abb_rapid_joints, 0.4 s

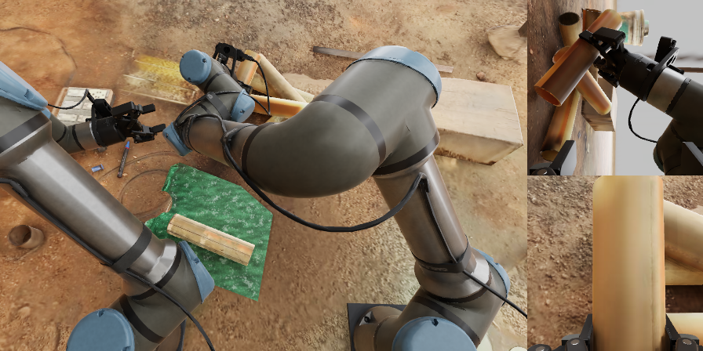R joints -43 -138 -79 -39 56 67, 733 103 94, 55 -25 -80, -42 -91 0, 53. L joints -44 -129 -100 -129 27 88, 549 311 172, 34 -94 0, 0 0 100, 87. Camera 72 -4 825, 42 2 -91, 2 -100 -2
T_ROB_R: MoveAbsJ [-42.6,-137.8,-79.5,-39.1,56.4,67.4], vmax, fine, tool0;
T_ROB_R: g_MoveTo 53.5;
T_ROB_L: MoveAbsJ [-43.8,-128.8,-100.3,-128.6,27.5,87.9], vmax, fine, tool0;
T_ROB_L: g_MoveTo 87.3;

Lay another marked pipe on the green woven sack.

T_ROB_R: MoveAbsJ [-42.1,-133.3,-82.0,-40.3,57.8,64.6], vmax, fine, tool0;
T_ROB_R: g_MoveTo 13.6;
